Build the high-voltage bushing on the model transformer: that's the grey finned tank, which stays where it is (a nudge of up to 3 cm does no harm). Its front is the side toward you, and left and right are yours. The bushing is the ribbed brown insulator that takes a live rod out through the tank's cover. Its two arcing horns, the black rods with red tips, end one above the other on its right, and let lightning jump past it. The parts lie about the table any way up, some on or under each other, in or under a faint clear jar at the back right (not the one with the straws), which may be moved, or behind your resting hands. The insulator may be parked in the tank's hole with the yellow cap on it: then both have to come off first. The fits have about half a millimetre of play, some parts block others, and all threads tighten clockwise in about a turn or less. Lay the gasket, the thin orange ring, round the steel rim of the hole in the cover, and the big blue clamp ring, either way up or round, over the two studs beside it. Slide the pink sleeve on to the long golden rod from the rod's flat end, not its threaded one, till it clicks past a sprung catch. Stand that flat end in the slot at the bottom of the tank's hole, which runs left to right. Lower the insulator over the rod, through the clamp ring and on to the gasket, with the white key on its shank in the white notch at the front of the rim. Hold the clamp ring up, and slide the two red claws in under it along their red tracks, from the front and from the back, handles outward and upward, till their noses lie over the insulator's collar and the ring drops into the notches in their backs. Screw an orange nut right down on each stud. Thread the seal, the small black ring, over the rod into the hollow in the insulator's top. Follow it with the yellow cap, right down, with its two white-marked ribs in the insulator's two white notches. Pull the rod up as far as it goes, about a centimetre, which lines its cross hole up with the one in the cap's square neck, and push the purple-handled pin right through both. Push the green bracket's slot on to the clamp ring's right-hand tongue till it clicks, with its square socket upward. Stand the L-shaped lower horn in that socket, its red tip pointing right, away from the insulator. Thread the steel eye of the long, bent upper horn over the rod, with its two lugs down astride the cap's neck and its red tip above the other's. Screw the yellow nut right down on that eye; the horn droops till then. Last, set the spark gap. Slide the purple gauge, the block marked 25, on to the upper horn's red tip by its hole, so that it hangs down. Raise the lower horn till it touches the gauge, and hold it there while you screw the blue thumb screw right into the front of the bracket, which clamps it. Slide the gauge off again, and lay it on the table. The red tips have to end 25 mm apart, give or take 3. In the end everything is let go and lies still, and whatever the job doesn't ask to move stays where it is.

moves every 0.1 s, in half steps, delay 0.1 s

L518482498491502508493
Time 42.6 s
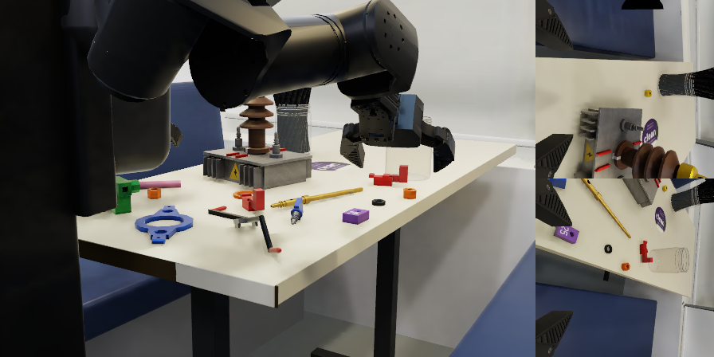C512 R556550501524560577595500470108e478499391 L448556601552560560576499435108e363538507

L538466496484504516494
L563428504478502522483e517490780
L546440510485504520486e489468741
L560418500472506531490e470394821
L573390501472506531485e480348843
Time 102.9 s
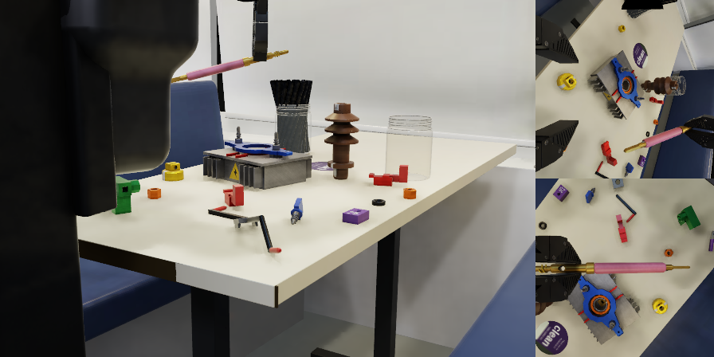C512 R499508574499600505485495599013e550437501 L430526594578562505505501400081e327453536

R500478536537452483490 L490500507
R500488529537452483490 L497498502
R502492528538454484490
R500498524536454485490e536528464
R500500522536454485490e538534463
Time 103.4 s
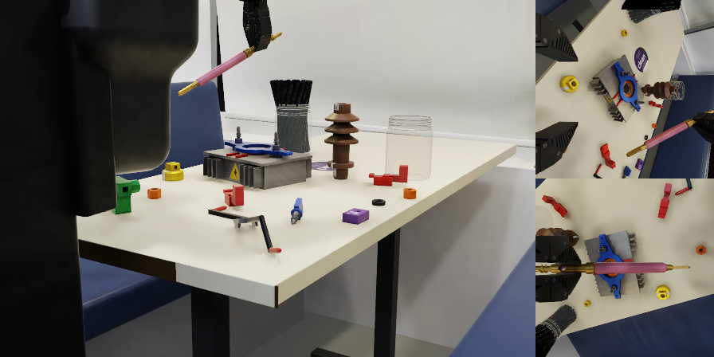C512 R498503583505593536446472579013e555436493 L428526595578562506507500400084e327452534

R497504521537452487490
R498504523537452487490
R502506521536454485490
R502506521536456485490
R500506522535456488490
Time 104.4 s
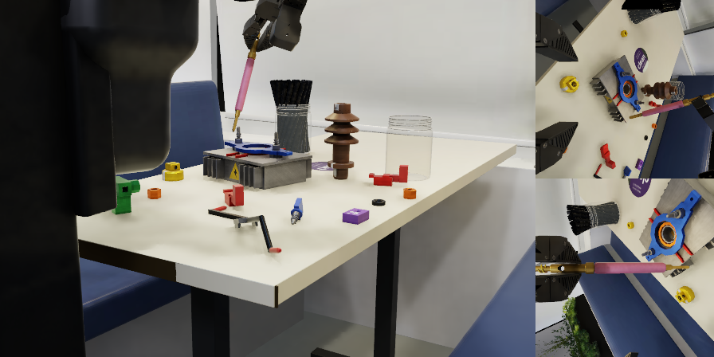C512 R496501596465548581407472476013e568453477 L428526596578562506508500400084e327452534

R505506525535456488490
R503504527535456488490
R505516525531462489490
R502530521527468489490e499550527
R501532512514484496490e500542517
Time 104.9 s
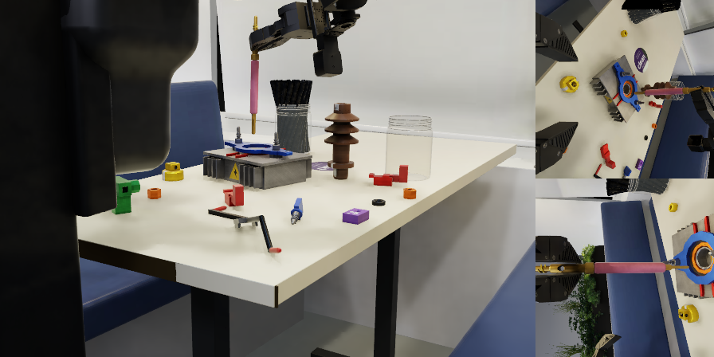C512 R496502602438529573423497436013e569460478 L428526596578562506508500400084e327452534

R500524507
R495508503
hold
hold
hold
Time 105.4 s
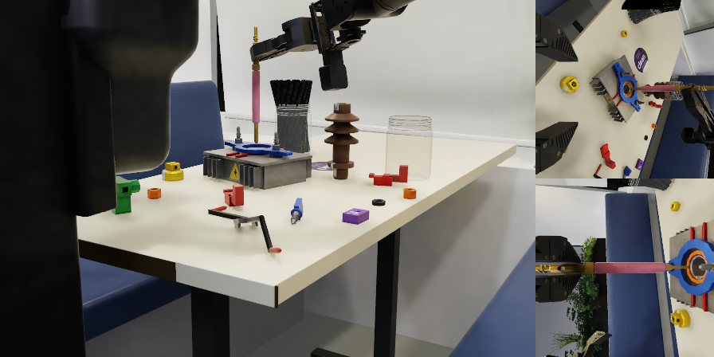C512 R496507603435527572426500433013e569465480 L428526596578562506508500400084e327452534

hold
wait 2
R502504499
R502508499
R502508499
R503510498
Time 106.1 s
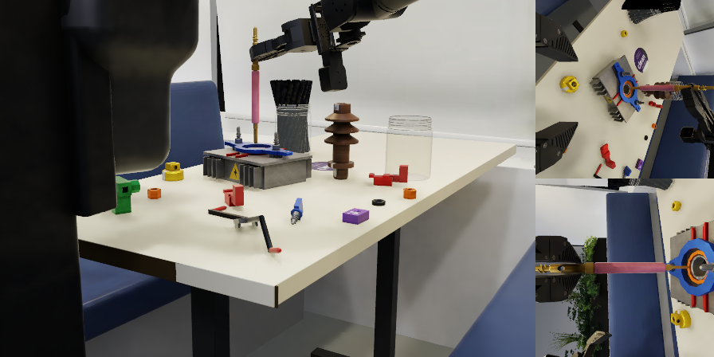C512 R495507603435526572426500433013e569466480 L428526596578562506508500400084e327452534

R503512498
R502510496
R503510498500498500490
R502512499
R502512499
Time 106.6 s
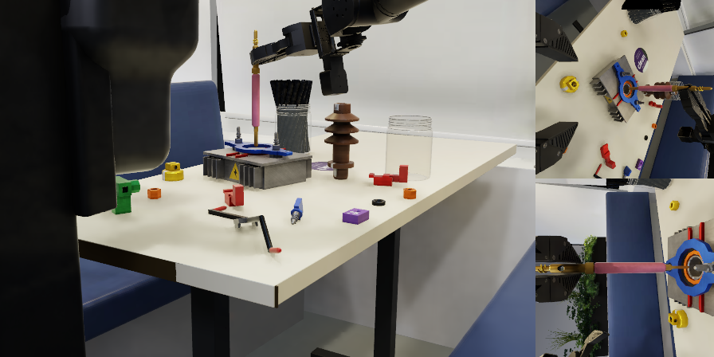C512 R496509603435526571426500432013e569467480 L428526596578562506508500400084e327452534

R499510498
R499510498
R499510498
R500512500
R500512500
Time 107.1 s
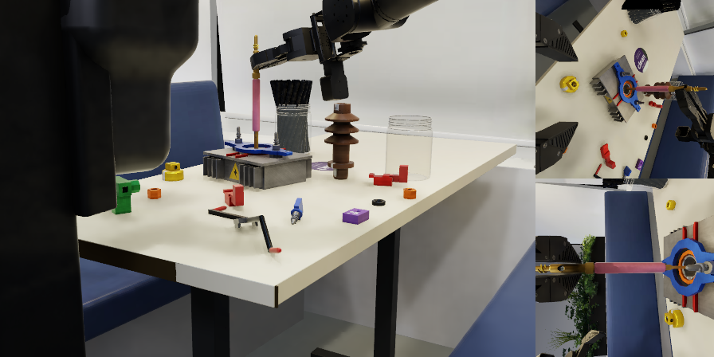C512 R496511602435526571426500432013e569468480 L428526596578562506508500400084e327452534

R502510499
R500510500
R500512500
R499512498
R502512499
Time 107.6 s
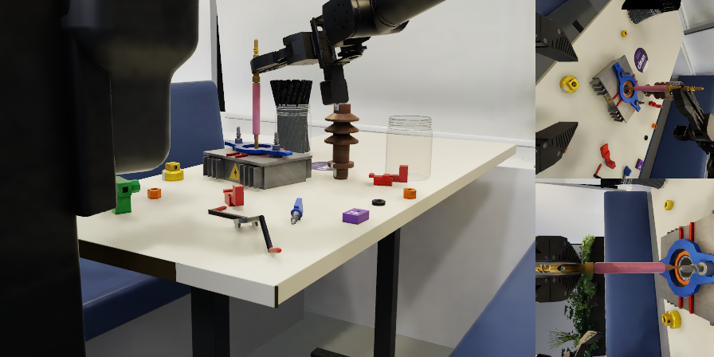C512 R496514603435526571426500432013e569469481 L428526596578562506508500400084e327452534

R500510500
R500510500
R499510498
R500512500
R500510500
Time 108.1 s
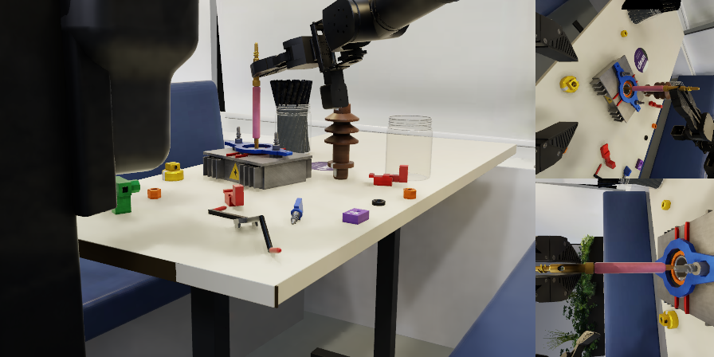C512 R496515603435526571426500432013e569470481 L428526596578562506508500400084e327452534

R500510500
R500512500
R501512497
R501512497
R500510500
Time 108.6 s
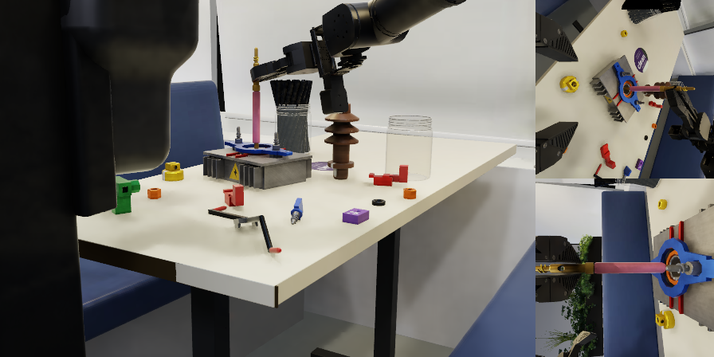C512 R496518602434526571427500432013e569471482 L428526596578562506508500400084e327452534

R500510500
R500510500
R500514500
R502514499
R502516499
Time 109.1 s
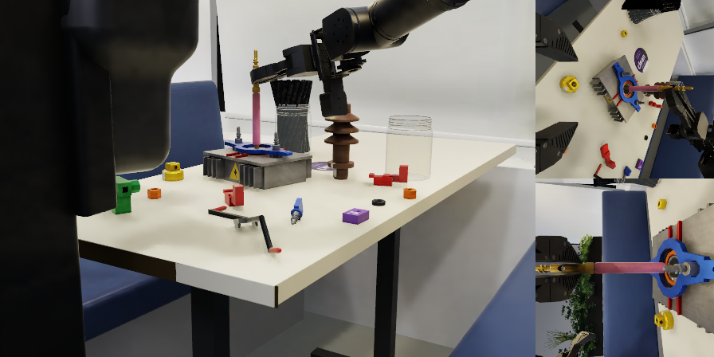C512 R496519603434525571427500432013e569472482 L428526596578562506508500400084e327452534

R502514499
R502512499
R502512499
R502514499
R502512499
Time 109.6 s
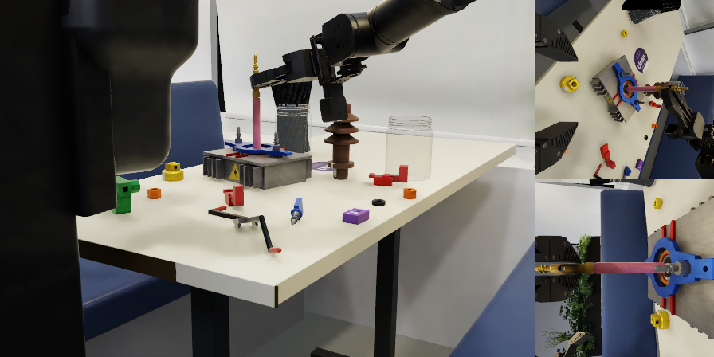C512 R496522602434526571427500432013e569473482 L428526596578562506508500400084e327452534

R502512499
R502514499
R503512501
R500512500
R502514499
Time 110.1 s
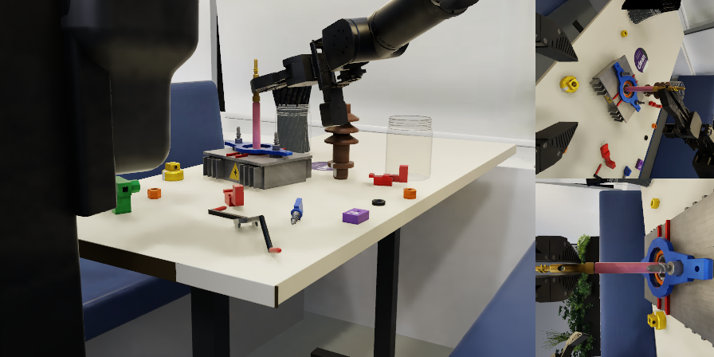C512 R496524603434526571427500432013e568474483 L428526596578562506508500400084e327452534

R502512499
R502508499
R502504499
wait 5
R500502500497500499514
R500502500497500499510
